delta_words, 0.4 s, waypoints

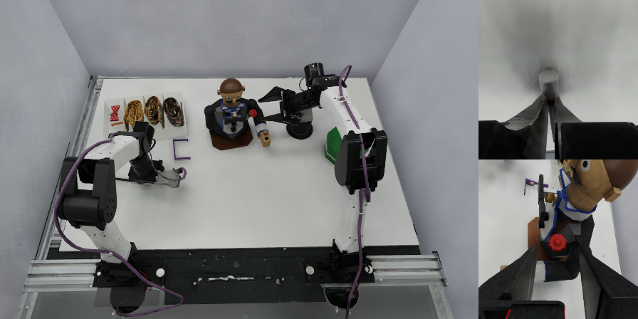R 102 781 637, -73 66 18, -11 -37 92, 53. L -304 948 459, 2 100 0, -13 0 -99, 7. Camera 962, 2 87 50, 100 -3 0

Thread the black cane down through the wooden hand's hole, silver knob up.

R right 0 close 1 L up 22 near 2 tipaway 0 close 7
